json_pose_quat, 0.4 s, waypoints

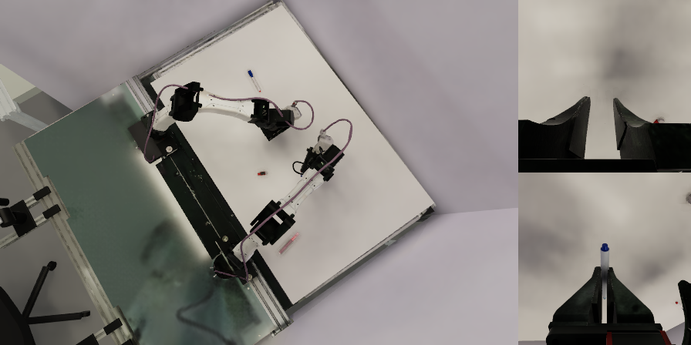R 419 -155 80, 15 42 -90, -64 73 23, 8. L 388 43 61, 33 -3 -94, -6 -100 1, 36. Camera 129 -266 1318, 10 15 -98, 84 -55 0
{"right": {"position": [0.419, -0.155, 0.080], "rotation": [0.143, -0.319, 0.920, 0.176], "gripper": 0.008}, "left": {"position": [0.388, 0.043, 0.061], "rotation": [0.008, 0.985, -0.031, 0.170], "gripper": 0.036}}

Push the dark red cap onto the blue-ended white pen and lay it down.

{"right": {"position": [0.430, -0.185, 0.102], "rotation": [0.102, -0.165, 0.925, 0.326], "gripper": 0.000}, "left": {"position": [0.305, -0.047, 0.065], "rotation": [0.030, 0.972, -0.157, 0.170]}}
